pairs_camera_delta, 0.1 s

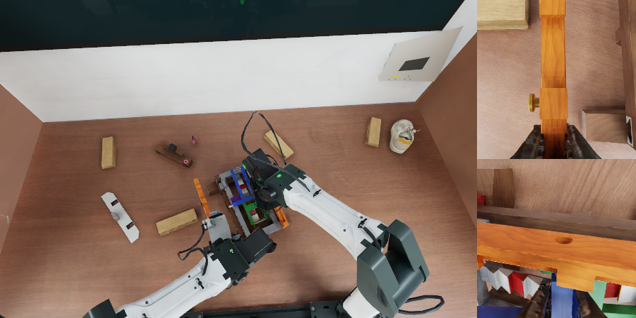R 68 108 792, -11 21 97, 38 91 -16, 12. L -54 240 730, -23 3 97, 92 -32 23, 14. Camera 865, -1 -48 -88

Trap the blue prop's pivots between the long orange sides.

R: position x=-2 y=+1 z=+9 rotation rx=-3.9 ry=+0.7 rz=-0.9 grip=-12 | L: position x=+18 y=-8 z=+4 rotation rx=+1.4 ry=+0.0 rz=-1.1 grip=-14
